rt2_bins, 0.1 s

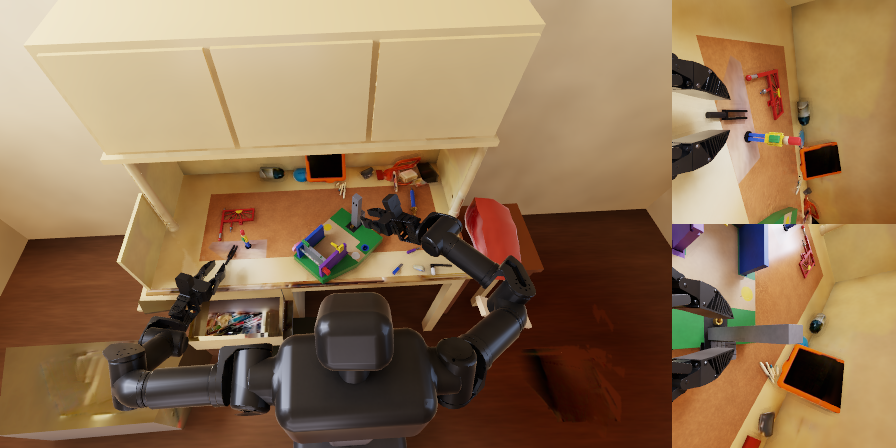R 604 -105 137, 62 60 -51, 69 -72 0, 35. L 473 457 52, 90 -34 -27, -35 -94 1, 35. Camera -165 36 1249, 55 -2 -83, -5 -100 -1

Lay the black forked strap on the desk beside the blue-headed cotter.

0 128 128 128 128 128 128 162 133 126 122 129 128 128 158
